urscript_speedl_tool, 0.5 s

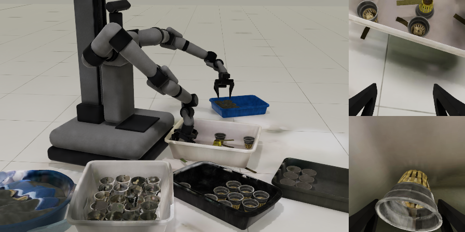R 27 844 1826, -32 94 -14, 82 20 -53, 63. L 278 668 2146, 0 82 -57, -100 -1 -1, 61. Camera 893, 0 34 94, 100 0 0

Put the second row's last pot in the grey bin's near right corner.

speedl(in_tool([0.021, -0.016, -0.086, -0.03, 0.06, -0.22]), a=5) # right
rq_move(55) # right
speedl(in_tool([0.000, 0.000, 0.000, 0.00, 0.00, 0.00]), a=5) # left
rq_move(78) # left
